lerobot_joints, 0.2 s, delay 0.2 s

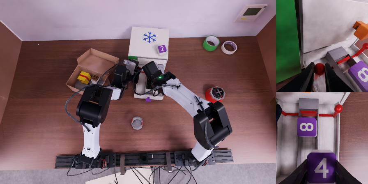R joints 30 107 78 -41 16 34, 386 -72 98, 43 -6 -90, -11 -99 2, 40. L joints -19 127 61 43 22 -5, 498 17 56, 70 -62 -36, -58 -78 22, 17. Camera 29 34 894, 36 -1 -93, -2 -100 0
{"right_j1.pos": 29.8, "right_j2.pos": 106.7, "right_j3.pos": 77.6, "right_j4.pos": -40.5, "right_j5.pos": 15.7, "right_j6.pos": 33.6, "right_grip.pos": 42, "left_j1.pos": -19.5, "left_j2.pos": 127.0, "left_j3.pos": 61.1, "left_j4.pos": 43.1, "left_j5.pos": 21.6, "left_j6.pos": -4.7, "left_grip.pos": 18}

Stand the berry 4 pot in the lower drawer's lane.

{"right_j1.pos": 33.0, "right_j2.pos": 111.5, "right_j3.pos": 81.5, "right_j4.pos": -38.1, "right_j5.pos": 18.0, "right_j6.pos": 37.5, "right_grip.pos": 21, "left_j1.pos": -19.5, "left_j2.pos": 127.0, "left_j3.pos": 61.1, "left_j4.pos": 43.1, "left_j5.pos": 21.6, "left_j6.pos": -4.7, "left_grip.pos": 0}
